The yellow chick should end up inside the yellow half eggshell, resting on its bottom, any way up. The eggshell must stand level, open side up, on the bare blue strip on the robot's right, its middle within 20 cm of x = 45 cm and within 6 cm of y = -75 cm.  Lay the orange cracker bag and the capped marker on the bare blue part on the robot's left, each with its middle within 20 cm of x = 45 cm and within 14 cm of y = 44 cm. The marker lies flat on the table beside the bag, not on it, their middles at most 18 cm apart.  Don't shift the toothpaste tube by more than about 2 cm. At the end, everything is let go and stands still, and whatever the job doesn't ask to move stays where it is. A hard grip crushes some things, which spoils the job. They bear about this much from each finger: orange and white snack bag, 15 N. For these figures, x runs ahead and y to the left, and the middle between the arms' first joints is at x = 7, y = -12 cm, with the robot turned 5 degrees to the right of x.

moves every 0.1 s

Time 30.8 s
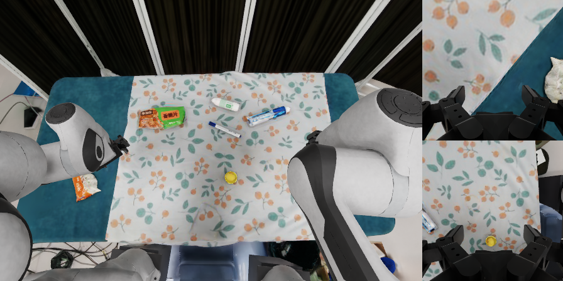C568 R557650288499600501488501401085e551559171 L408703312501600497422498438077e426555239

R478526506501502500483 L546498519503493500460
R478526506500502500483 L546498520503493500466
R477526506500502500486 L545499521502493500475
R477526506501502501495 L545499522502492500484
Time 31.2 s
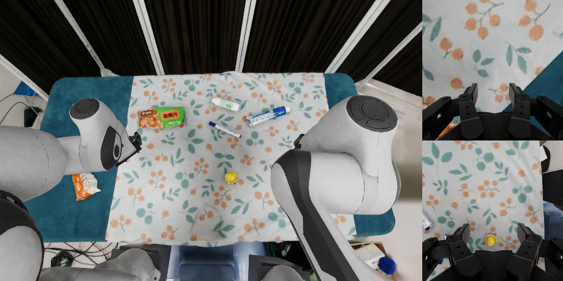C568 R552657290500600500488500401068e552558175 L422702315500600498425499434042e429555239

R477527506 L545501523502492500492
R478527505 L545503523501492500500
R478527505 L546504523501493499500
R477527505 L546505523500493499500
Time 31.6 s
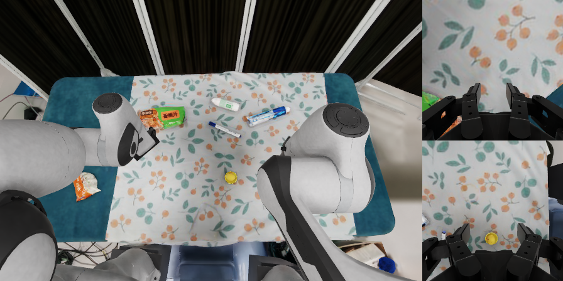C568 R546664291499600501488501401068e552556179 L435702320500600500429500429038e432556241

R477527505 L546505523500493499500
R477527505 L547505522499493499500
R477527505 L547505522499492499500
R477527506500502500500 L548505522499492499500
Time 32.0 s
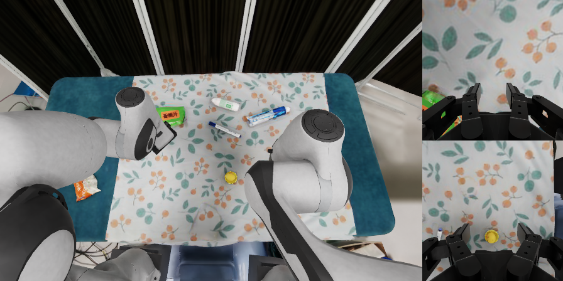C568 R541671292500600501488501401068e551554185 L448702325500600500434500425038e435557245

R477527506 L548505522499492499500
R477527506 L548505521499493500500
R477527505 L548506521499493500500
R477527505 L548506521499493500500
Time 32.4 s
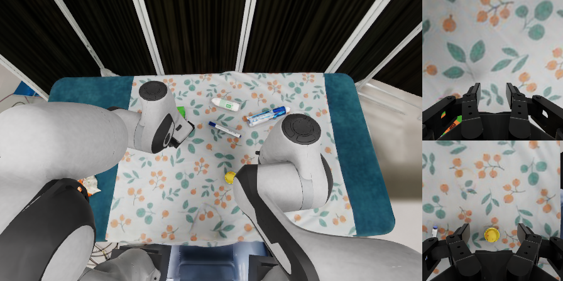C568 R536677293500600501488501401068e551553192 L460702330500600501438501422038e439559249

R477527505 L548506522499493500500
R477527505 L547506522499493500500
R476527505 L547506522499493500500
R476527506 L548507522498493500500
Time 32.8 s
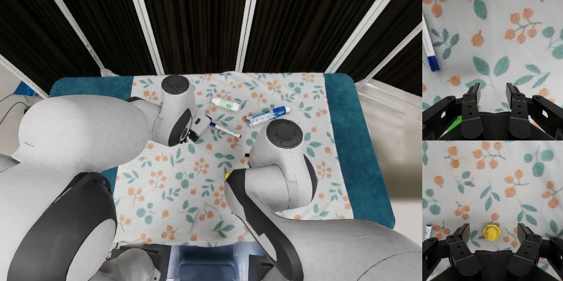C568 R531684293501600501488501401068e550552200 L473702334500600501443501418038e444561253

R476527506 L548507522498494500500
R476526507 L549507522499494500500
R475526508 L549508522499494500500
R475526509 L549508522499493500500
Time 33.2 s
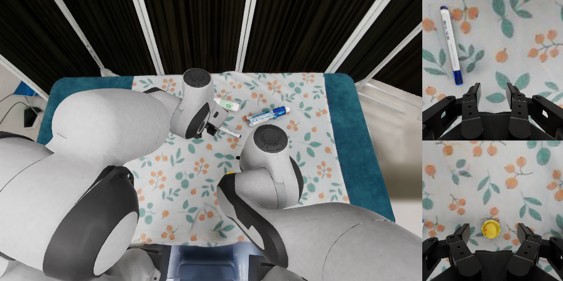C568 R524692294500600501487501401068e548552209 L488701340500600501448501415038e449565257

R481520508 L535508517499495500500
R483519508499501500500 L533508516499495500500
R484517508 L529508515499495501500
R484516509 L529507514499495501500
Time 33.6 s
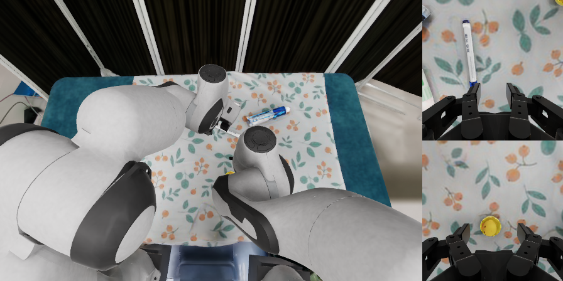C568 R520696295500600500487500401068e548553216 L497702343500600501452501413038e453568260

R487512508 L523507511499497500500
R488511507 L521507510499497500500
R489510506 L518507509499497500500
R489509506 L517506509499497500500
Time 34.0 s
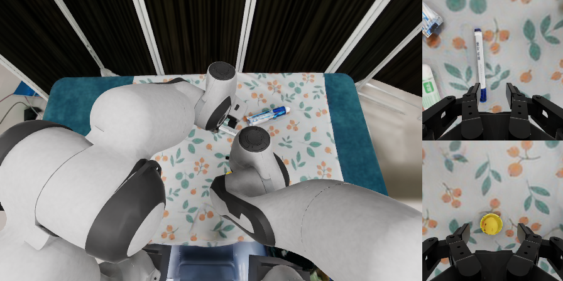C568 R518699295500600499487499401068e547554220 L502702345500600501453501412038e455570262

R490509505 L517506508
R490509505 L516506507
R490508505 L515506507499498500500
R490508505 L514507506
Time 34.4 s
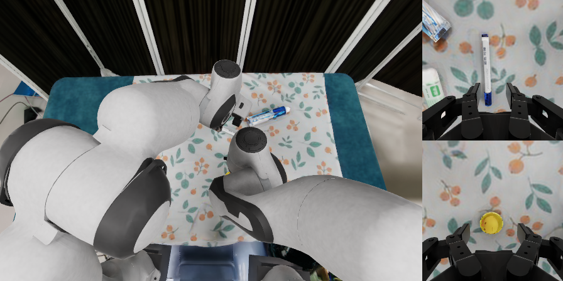C568 R517701296500600499487499401068e547554223 L506702347500600501454501411038e457572263

R490507505 L514507506498497500500
R491506505 L511507505
R493505505 L509506504
R494504504 L507506503
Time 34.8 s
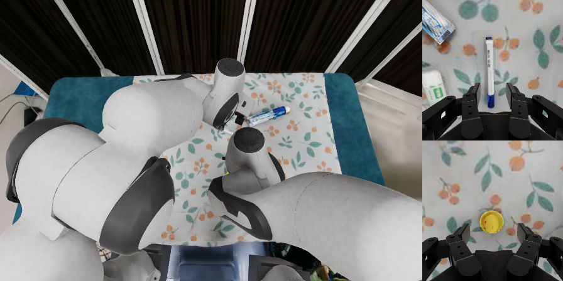C568 R516702296500600499487499401068e547555225 L508702348500600501455500411038e458573264

R494503504 L506506502
R495502504 L506506502
R495502504 L506506501
R495502503 L505506501
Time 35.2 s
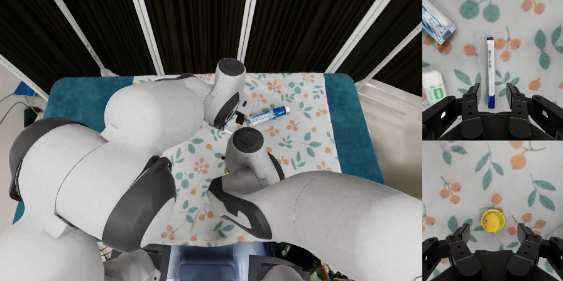C568 R516702296500600500487500401068e547555225 L508703348500600500456500410038e458573265

R496502502 L505504501
R498501501 L503502500
L502500500
hold
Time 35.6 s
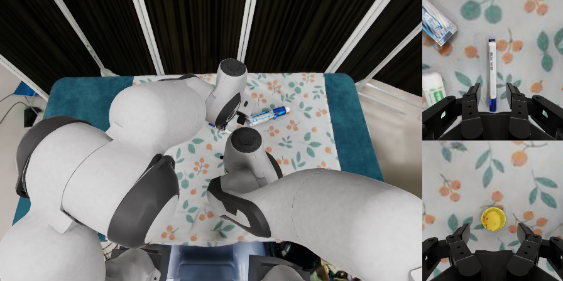C568 R515703297500600500486500401068e547555227 L509704349499600500456499410038e459574266

hold
hold
hold
hold
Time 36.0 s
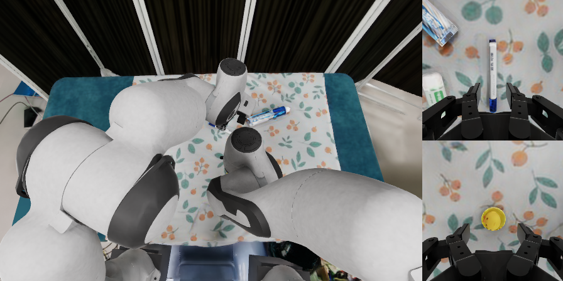C568 R514703297500600500486500401068e547555227 L509704349500600499457499410038e459575266

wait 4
R500511500 L499509499500502500500
R499522500 L498519499
R499534500 L498529499
R500542499 L499537501501503500500
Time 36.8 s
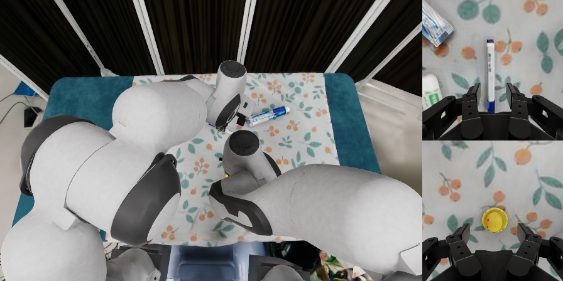C568 R514707297501600501487502401068e547557231 L509707348499600498457498410038e460576267

R500541498 L500537503502503499500
R499537499 L500533504502502499500
R497525501 L501522505
R497515503 L501512506
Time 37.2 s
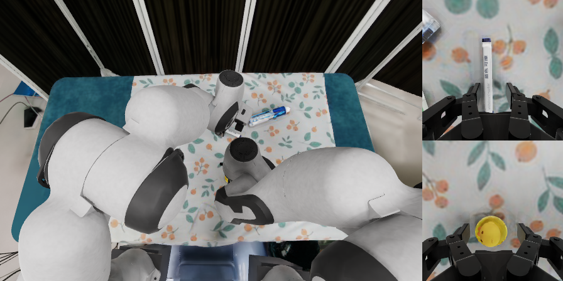C568 R515716296500600500487500401068e546560241 L508716347499600498456497410038e461579270

R497507504 L502505507502502499500
R498502504 L502502507503502499500
R499501503500500500460 L502502507502502499462
R500502502500500500460 L501503505502501500462
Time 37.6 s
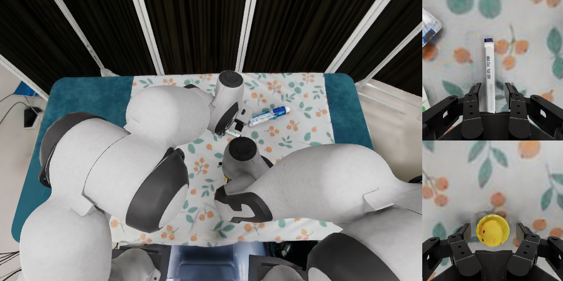C568 R514717297500600500486500401060e546561242 L509716348500600499455499411030e462580270

R501502501500500500460 L500504504501501500466
R501502501500500500460 L500504503501501500475
R500502500500500500460 L499503502501500500484
R500502500500500500460 L499503501500500500487
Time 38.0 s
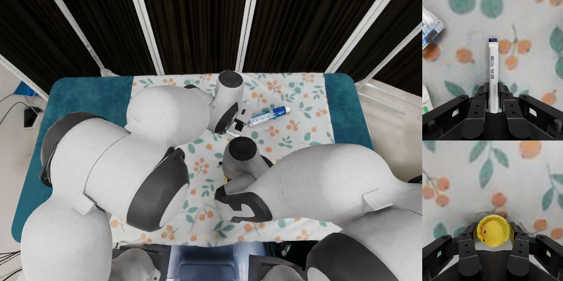C568 R514717297500600500486500401044e546561242 L509716348500600500455500411013e462580270

R500491500500500500460 L499495500500500501487
R500480500500500500460 L499487500500500501487
R500466500 L499476500
R501454499 L498466499
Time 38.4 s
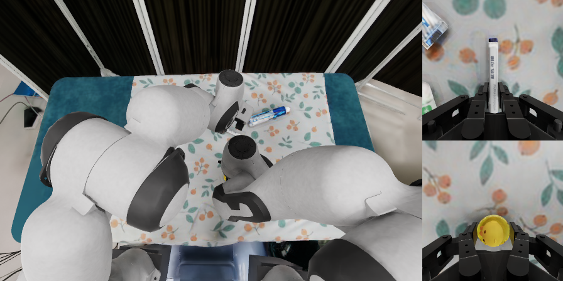C568 R513714298499600500485500401044e546560240 L510715349501600501455501411013e461580270

R504458498 L497464497
R507468496 L496466494
R508480494 L495471493
R509490491 L494476492
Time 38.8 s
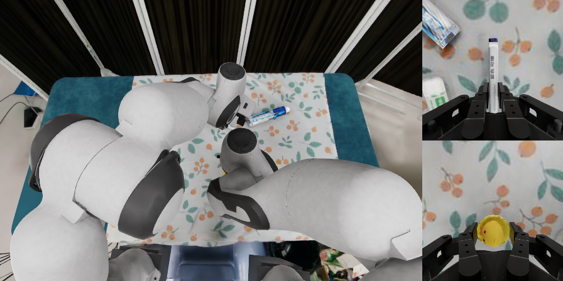C568 R512706299499600502485502401044e546557232 L511708351501600501455502411013e460577268

R508495490498498499490 L494479491
R508495490498498499490 L494480491
R506494492 L494481491
R504494496 L494483491
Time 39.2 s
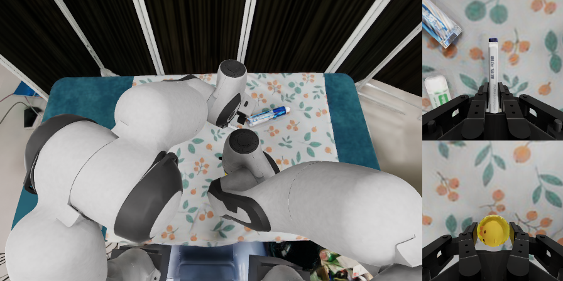C568 R514706297500600500485500401044e547556231 L511706351501600501455502411013e460576267

R502495498 L494485491
R501497499 L494487491
L494488490
L494489492
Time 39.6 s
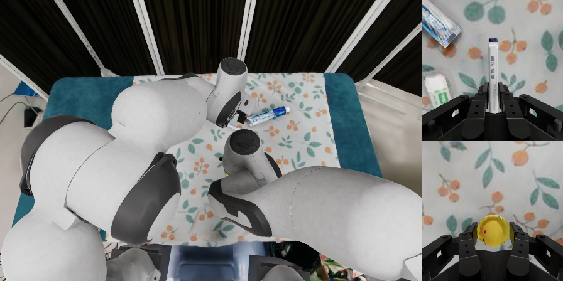C568 R514704297500600500487501401044e547556228 L510704350500600500455500411013e459575266

R499502501 L495492493
R499502501 L497496494
R499502501 L499499496
R499502501 L500502498
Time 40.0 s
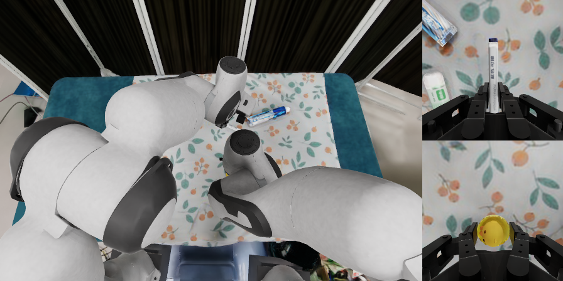C568 R515704297500600500487501401044e547556228 L509702348500600500455499411013e458573264

R499502501 L501502500
R499502501 L501502502
R499502501 L501501503
R499502501 L501501503
R499502501 L501501503
R499501502 L502501502
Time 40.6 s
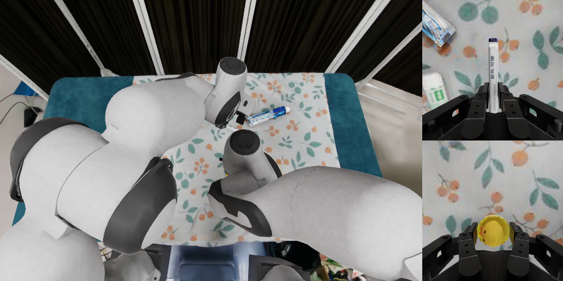C568 R515705296500600500487500401044e547556228 L508702348499600499454499411013e459573264

R499501502 L502501502
R499500502 L502501502
R499500503 L502501502
R499500503 L502501502
R499500502 L502501502
L502501502
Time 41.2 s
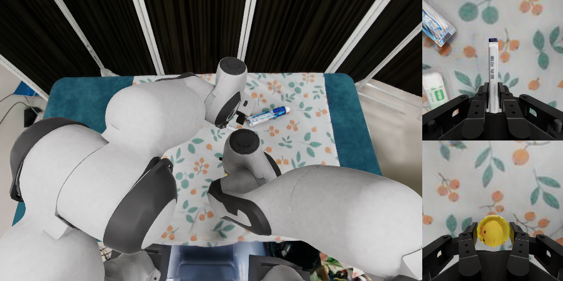C568 R514705297500600500487500401044e547556229 L509702348499600500454499411013e459573264

L502501502
L501501502
L501502502
L501502501
L500502501
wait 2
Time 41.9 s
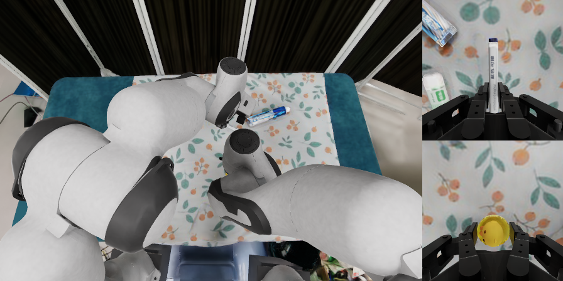C568 R514705297500600500486500401044e547556229 L509702348500600500454500411013e459573265

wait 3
R512500502 L488499498
R523499504 L477499496
R537499506 L464499493
R546499506 L453498489
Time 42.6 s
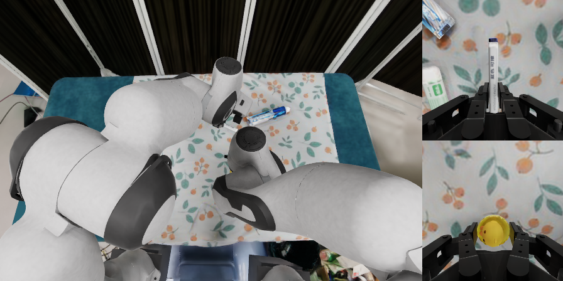C568 R520705299500600500486500401044e548556230 L504704349499600500456500410013e457573265

R551498505 L447495485
R551497503 L446492482
R550496503 L447490480
R549495502 L449490479
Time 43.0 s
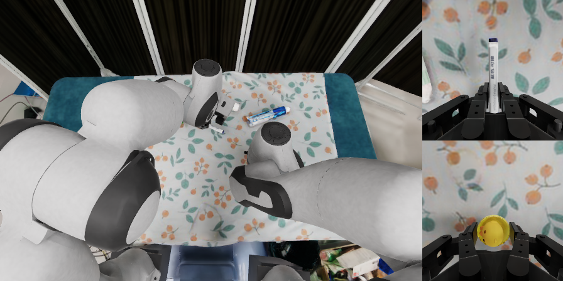C568 R535706302500600499485499401044e551556230 L489704348498600500456499410013e452570263

R549494502 L450490479
R548494502 L451491479500501498490
R548493502 L451491479
R548493502 L452491479
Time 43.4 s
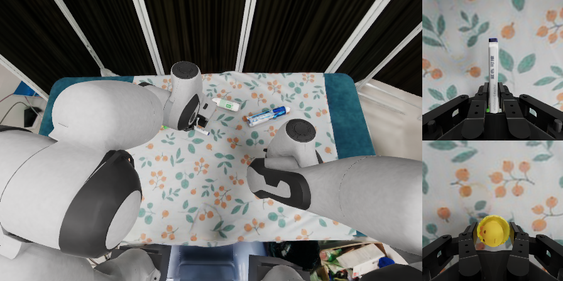C568 R550706304501600499485499401044e555556230 L475704346498600500456499410013e447567261

R547493503 L452491479
R547493504 L453491479
R546493506 L453491479
R546494507 L453492479
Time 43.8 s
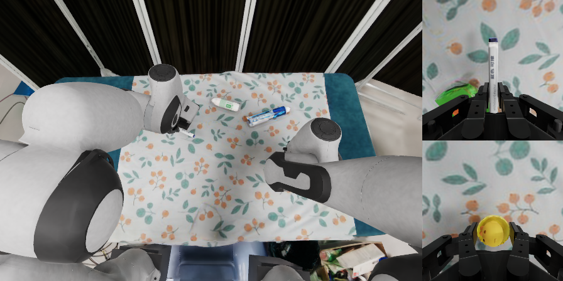C568 R564705305501600500485500401044e558556230 L461703343498600500456499410013e442564258

R546495508 L454492479500500498490
R546496507 L454492480
R545498507 L455492480
R545500507 L455492481
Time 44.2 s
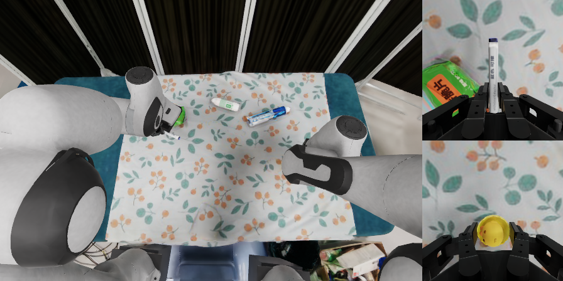C568 R579703307502600502485502401044e561556231 L446703341498600499457499410013e438562256

R545501508 L455492481
R545501508498499502490 L456492481
R545501509498499502490 L456492481
R545500509498499502490 L457492481
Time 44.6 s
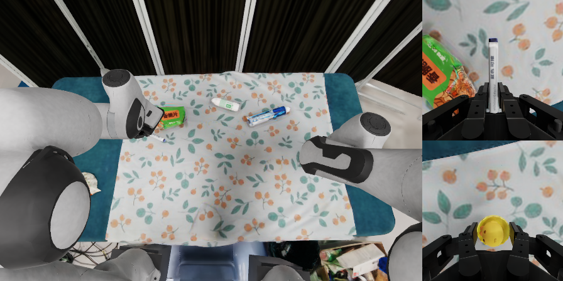C568 R593703309502600501485502401044e565558233 L432703338498600499457498410013e434561254

R545500509 L457492482
R545500509 L457492482
R545501510 L457493482
R545501510 L458493482
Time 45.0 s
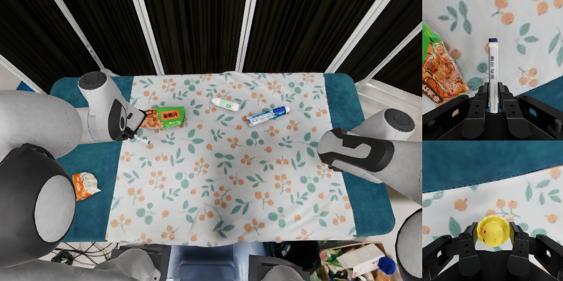C568 R606703311502600501485501401044e569559236 L419702336498600499457498410013e431560253

R545501510 L458493483
R545501510 L459493483
R545500510 L459493483501500498490
R545500511 L459493483
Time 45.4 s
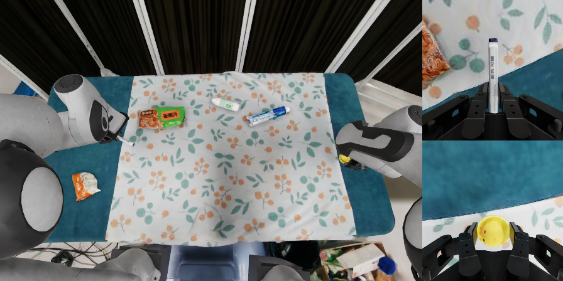C568 R622702313502600501485501401044e575562240 L403702333498600499458498409013e427560252

R545500511 L460493484
R545501512499498502490 L460494485
R545501512499498502490 L460493486
R545501512499499503490 L459493487
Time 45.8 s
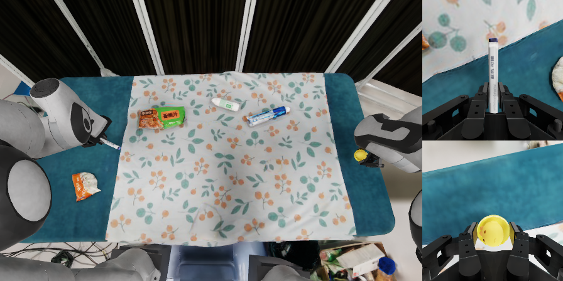C568 R635702315502600500485501401044e580565243 L391702330498600499458498409013e424560251

R542507512499499503490 L458495489
R540512512500499503490 L458497489
R528524510 L464508491
R516534508500498503490 L470520492
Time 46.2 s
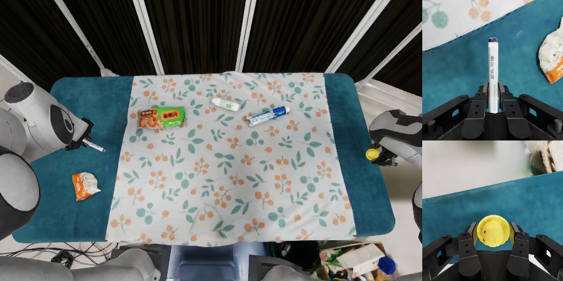C568 R648706317502600500485500401044e586571247 L376701326498600500458500409013e420560252

R506535507499498502490 L482532495
R501532508 L491540499
R500525509 L498538501
R499519509 L502534503
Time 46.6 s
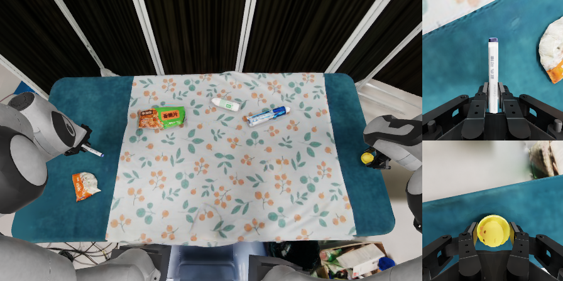C568 R650716316501600498485498401044e590576252 L373711325499600499458499409013e417565259

R499510509 L502526504
R498504508 L501520503
R498501508502499501540 L500512503
R498502507502499501540 L500506502
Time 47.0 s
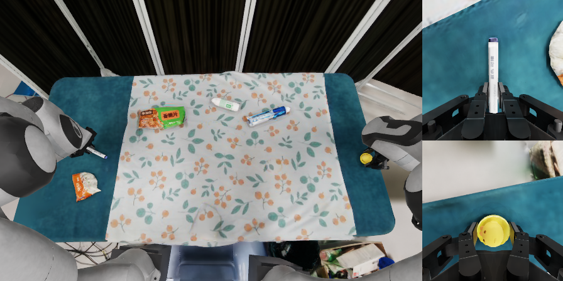C568 R650717317501600498485498401048e591578253 L373717325499600499458498409013e416568264

R497502507502499501540 L501502502501500498529
R497501507502499501533 L501502501501500498529
R498489506502499501524 L502502501501501498529e493500498
R499476504501499501516 L502501500501501499520
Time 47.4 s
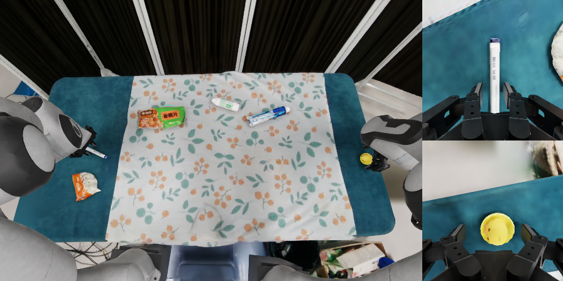C568 R649717318500600499486499401078e591578253 L373717326499600499458499409030e416568264

R500463501501500501507 L501493500501501499512
R498451498 L500485499
R496444495 L501475499
R495440492 L502466498
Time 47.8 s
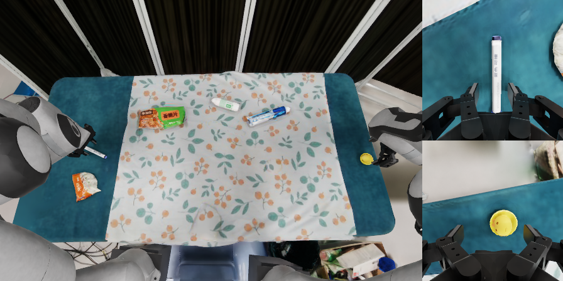C568 R651707321501600501486501401085e589574250 L372715327500600501458501409042e415568263

R495455490 L503465496499500500540
R494471489 L503468493498500500540
R495486487 L503474491498499500539
R494495487 L504480490497499500531
